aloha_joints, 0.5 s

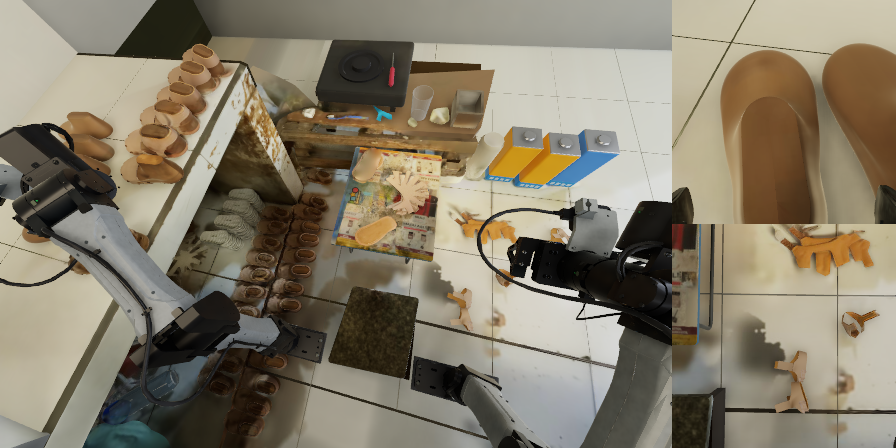R joints -13 77 98 -84 -6 -11, 275 -272 555, 46 0 -89, 0 -100 0, 98. L joints 53 97 121 -63 -42 -28, 154 623 659, -19 86 -47, 98 21 -2, 73. Camera 92 21 1036, 34 18 -92, 22 -97 -11
[0.929, 1.696, 2.114, -1.106, -0.727, -0.482, 0.74, -0.219, 1.349, 1.706, -1.461, -0.106, -0.195, 1.00]

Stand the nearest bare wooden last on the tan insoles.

[0.985, 1.690, 2.053, -1.033, -0.674, -0.451, 0.74, -0.219, 1.349, 1.706, -1.461, -0.106, -0.195, 1.00]
